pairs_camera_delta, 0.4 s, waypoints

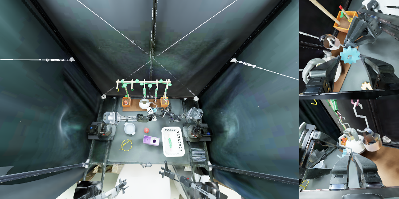R 81 99 1197, -86 -46 21, 44 -46 77, 3. L 52 122 1184, 37 -27 89, 42 90 10, 52. Camera 1254, 2 -44 -90

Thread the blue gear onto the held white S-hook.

R: rotation rx=+0.0 ry=-0.1 rz=+0.0 grip=-3 | L: position x=+1 y=+1 z=-4 rotation rx=+0.1 ry=+0.3 rz=+0.0 grip=+8
